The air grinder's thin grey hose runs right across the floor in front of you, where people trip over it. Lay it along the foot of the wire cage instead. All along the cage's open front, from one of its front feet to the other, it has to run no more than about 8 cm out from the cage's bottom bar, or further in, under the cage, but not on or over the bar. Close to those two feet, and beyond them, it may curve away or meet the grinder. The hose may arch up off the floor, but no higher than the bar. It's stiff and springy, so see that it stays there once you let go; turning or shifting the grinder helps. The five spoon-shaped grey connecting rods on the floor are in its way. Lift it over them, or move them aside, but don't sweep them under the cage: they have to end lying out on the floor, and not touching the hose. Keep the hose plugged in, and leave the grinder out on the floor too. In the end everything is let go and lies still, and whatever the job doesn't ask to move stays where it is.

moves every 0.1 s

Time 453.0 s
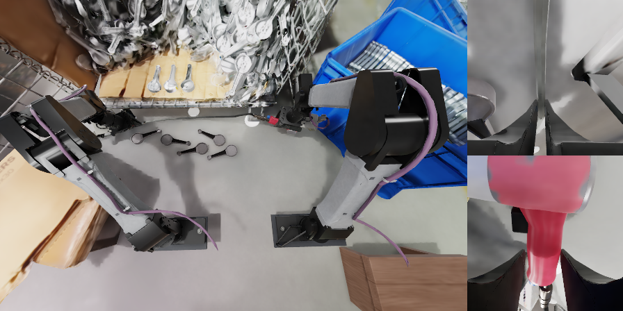C571 R547651342499598521476521405040 L380658344493596529460471587007

R504530482493504501490 L500501506
R503530482492503501490 L500501506
R503530482492503501490 L500502504
R503528481492502500490 L500502502
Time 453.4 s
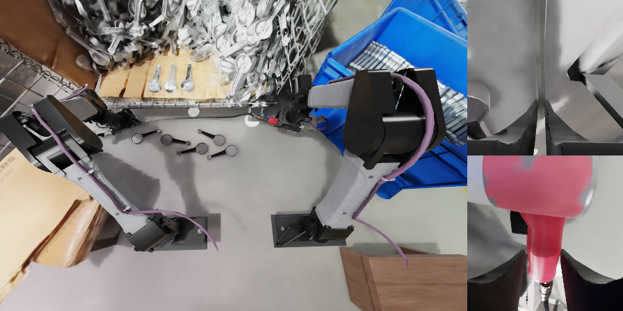C571 R547653342498598522474521406039 L380658345491595529460470587007

R504524481492502500490
R504518481493501499490 L502500501
R503514484494501499490 L502501501
R503513485494501499490 L502500501
